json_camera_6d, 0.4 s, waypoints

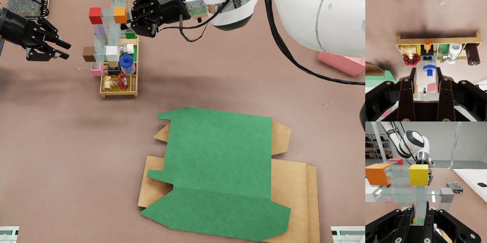R -151 -259 764, -93 15 32, -1 -92 40, 24. L -334 -202 838, 73 28 63, 1 -92 39, 32. Camera 834, 1 -40 -92
{"right": {"position": [-0.151, -0.259, 0.764], "rotation": [-0.359, -0.366, -0.858, -0.014, -0.918, 0.397], "gripper": 0.024}, "left": {"position": [-0.334, -0.202, 0.838], "rotation": [-0.686, 0.280, 0.671, 0.010, -0.919, 0.393], "gripper": 0.032}}

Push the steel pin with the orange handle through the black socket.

{"right": {"position": [-0.170, -0.278, 0.807], "rotation": [-0.363, -0.355, -0.861, -0.020, -0.921, 0.389], "gripper": 0.000}, "left": {"position": [-0.321, -0.184, 0.888], "rotation": [-0.581, 0.311, 0.752, 0.020, -0.918, 0.395], "gripper": 0.032}}
